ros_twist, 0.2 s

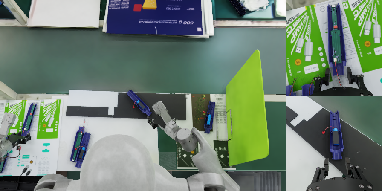R 348 -94 63, 57 49 -66, 65 -76 0, 37. L 265 527 25, 49 -9 -87, -17 -99 1, 38. Camera 24 -31 1277, 33 -1 -94, -1 -100 1

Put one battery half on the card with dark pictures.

right_twist: {linear: {x: 0.000, y: 0.000, z: 0.000}, angular: {x: 0.00, y: 0.00, z: 0.00}}
right_gripper: {position: 0.037}
left_twist: {linear: {x: 0.003, y: -0.001, z: 0.006}, angular: {x: -0.01, y: 0.00, z: 0.00}}
left_gripper: {position: 0.039}
